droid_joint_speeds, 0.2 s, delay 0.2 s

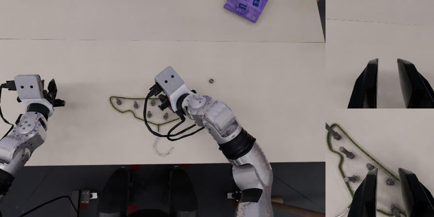R joints -64 -24 37 9 56 71 -1, 361 19 88, 41 48 -78, 77 -64 1, 24. L joints -6 74 -17 -6 -84 11 26, 339 334 93, 85 21 -49, 24 -97 0, 22. Camera 151 24 719, 26 -1 -97, 15 -99 5

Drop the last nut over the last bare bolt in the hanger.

[0.13, -0.25, 0.02, 0.22, -0.18, -0.39, 0.27, 0.70, 0.00, 0.00, 0.00, 0.00, 0.00, 0.00, 0.00, 0.73]
